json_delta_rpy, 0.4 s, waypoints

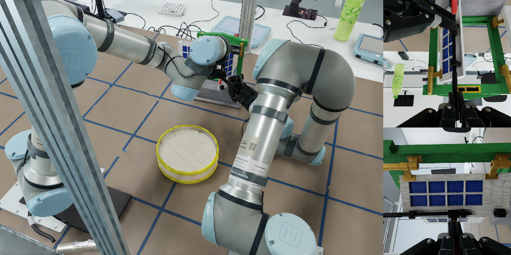R 576 -37 170, 56 83 0, 0 0 -100, 6. L 590 -23 295, 86 5 -50, -6 100 0, 7. Camera -367 -279 928, 63 26 -73, 37 -93 0

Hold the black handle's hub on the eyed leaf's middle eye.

{"right": {"position": {"x": -0.2, "y": 0.0, "z": -0.2}, "rotation": {"roll": 0.1, "pitch": 0.0, "yaw": 0.1}, "grip": 0.00}, "left": {"position": {"x": 0.1, "y": -0.1, "z": -17.3}, "rotation": {"roll": 0.0, "pitch": 0.1, "yaw": 0.0}, "grip": 0.00}}
